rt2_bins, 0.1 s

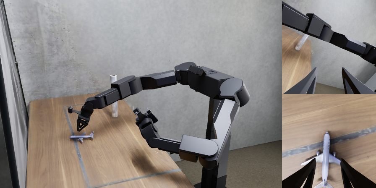R 779 -352 74, 39 -16 -91, -40 -92 -1, 44. L 497 -56 233, -34 -92 19, -71 38 59, 45. Base. Camera 1172 1182 852, -44 -83 -34, -88 47 0

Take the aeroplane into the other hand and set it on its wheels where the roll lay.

0 128 128 130 128 128 129 140 128 128 127 128 128 128 139 128 128 128
